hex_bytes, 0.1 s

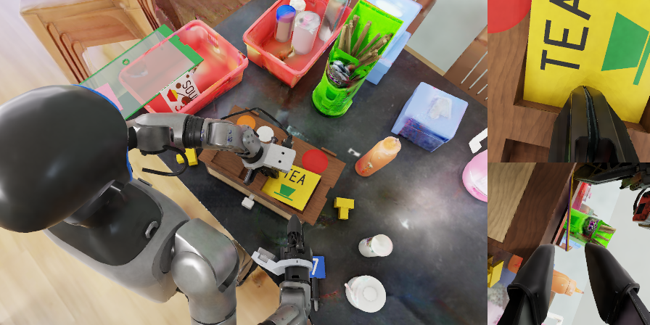R 111 693 117, 7 23 97, -31 -92 24, 24. L 72 715 230, 52 82 -22, -37 -1 -93, 0. Camera 809, -1 94 35, 100 1 0

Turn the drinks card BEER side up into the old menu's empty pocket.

7EA7F48697A87EC838B3E800800800800800800FFF
